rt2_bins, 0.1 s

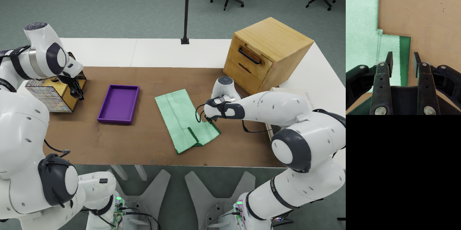R 459 -203 38, 1 0 -100, 52 -85 0, 34. L 395 473 340, 0 0 -100, -92 -38 0, 34. Camera -165 16 1008, 56 2 -83, 3 -100 -1

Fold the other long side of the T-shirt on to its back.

0 127 128 125 128 128 129 159 128 128 128 128 128 128 158
